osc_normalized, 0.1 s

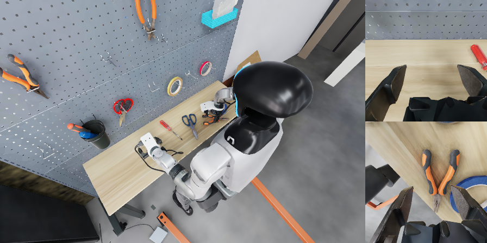R 246 -188 58, 2 10 -99, 84 -54 -4, 61. L 325 204 85, 85 2 -53, 2 -100 0, 82. Camera -74 287 835, 44 -34 -83, -61 -79 0

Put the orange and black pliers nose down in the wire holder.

[0.000, -0.041, -0.023, 0.001, -0.001, -0.011, -0.47, 0.000, 0.000, 0.000, 0.000, 0.000, 0.000, -1.00]
